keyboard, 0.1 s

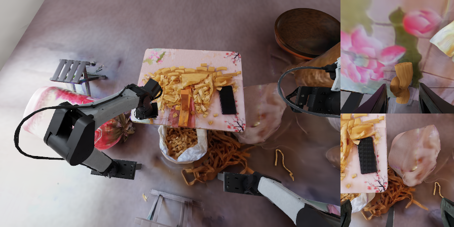R 382 408 176, 7 87 48, 99 -1 -12, 98. L -143 704 232, 0 100 0, 100 0 10, 37. Camera 731, -5 94 33, 100 5 0

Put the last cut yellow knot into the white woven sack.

-
